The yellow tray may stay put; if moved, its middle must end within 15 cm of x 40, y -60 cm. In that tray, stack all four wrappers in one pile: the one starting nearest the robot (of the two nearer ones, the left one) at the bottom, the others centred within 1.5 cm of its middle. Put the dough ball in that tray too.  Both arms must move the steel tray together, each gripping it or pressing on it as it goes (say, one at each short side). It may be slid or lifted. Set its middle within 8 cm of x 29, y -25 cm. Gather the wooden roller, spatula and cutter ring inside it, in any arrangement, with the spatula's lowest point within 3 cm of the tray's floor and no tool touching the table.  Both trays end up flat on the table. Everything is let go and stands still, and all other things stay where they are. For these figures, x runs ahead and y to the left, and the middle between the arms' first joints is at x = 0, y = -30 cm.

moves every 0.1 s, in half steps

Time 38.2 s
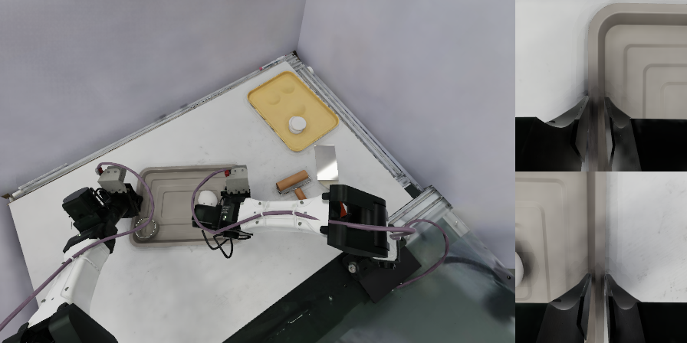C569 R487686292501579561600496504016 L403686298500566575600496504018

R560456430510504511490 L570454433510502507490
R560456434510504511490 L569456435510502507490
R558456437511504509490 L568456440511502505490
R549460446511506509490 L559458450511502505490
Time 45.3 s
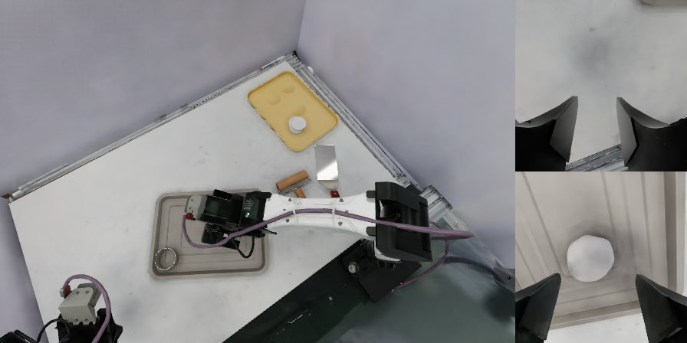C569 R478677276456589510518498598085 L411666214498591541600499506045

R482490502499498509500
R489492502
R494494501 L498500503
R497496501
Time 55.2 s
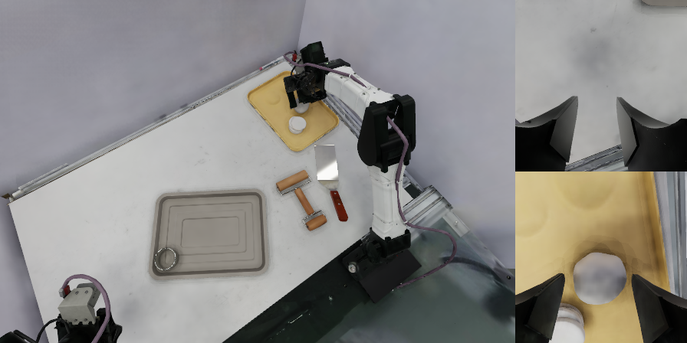C569 R537684389484587546594499533077 L411666214498591541600500506045

R502510494
R502494494
R502456494
R503422492
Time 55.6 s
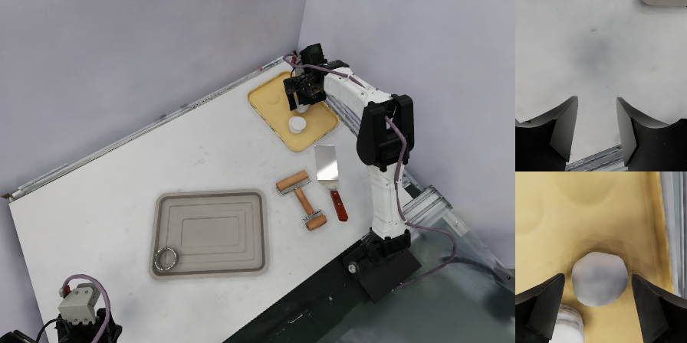C569 R537686388485588545594499533077 L411666214498591541600500506045

R501394472498498499500
R498376451
R499380399497496498494
R497380362498494499494
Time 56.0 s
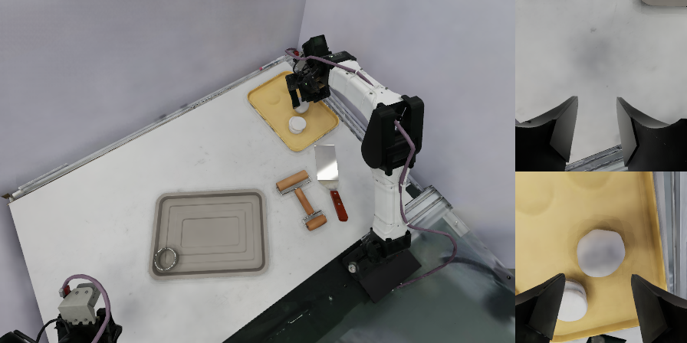C569 R539675381486590542594499534073 L411666214498591541600500506045

R490396329496492499487
R486418321497492501491
R487442322496494499486
R492462323496496499492
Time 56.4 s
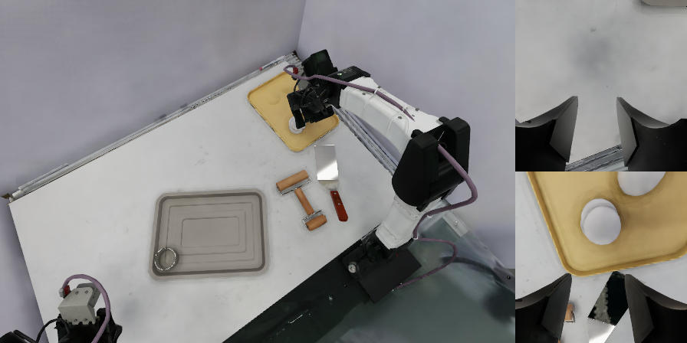C569 R536666353485591537591499540058 L411666214498591541600499506045

R493472328496496499491
R493478328497498501500
R494488331497498501500
R496500330497500501500
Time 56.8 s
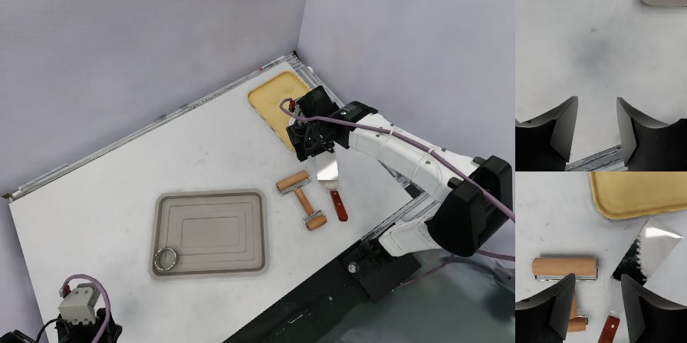C569 R534665325483593534589499546053 L411666214498591541600499506045

R498518343496502499500
R499532359496504499500
R503544397497506498500
R503552430498508499500
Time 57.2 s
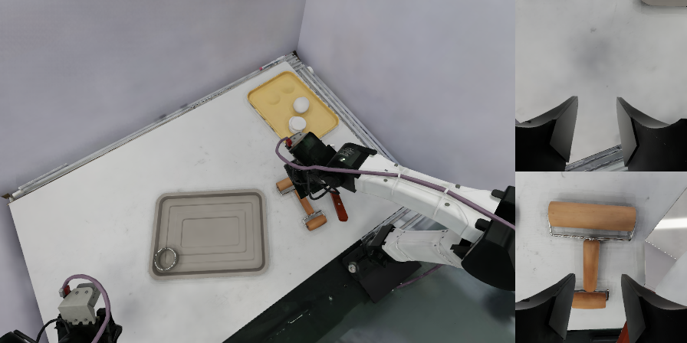C569 R534671304484594529587499550053 L411666214498591541600499506045

R498548470503510502500
R495542492506510506500
R491524506507508507500
R490512508506506506500
